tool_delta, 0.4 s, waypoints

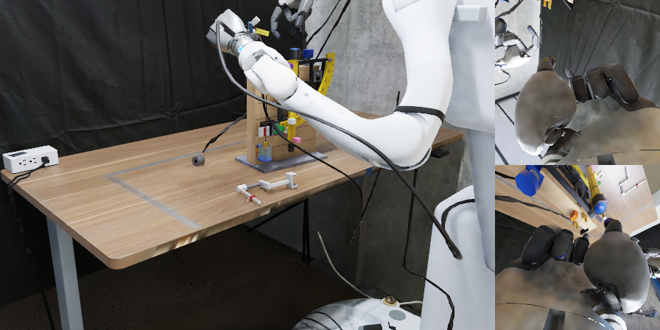R 113 106 1459, 0 99 -17, 70 -12 -70, 45, tips -85 -136 224, -81 -190 225, -38 -138 130, -17 -140 127, 0 -149 119. L -8 85 1347, 24 29 92, -88 -34 34, 30, tips -56 151 219, -57 192 220, -22 149 125, -2 151 121, 15 158 110. Camera 496, 0 32 95, 100 0 0

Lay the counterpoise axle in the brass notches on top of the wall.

R455513516498498494497t500499500i500501500 L469529480495508515499t500500500i500500500l500500500
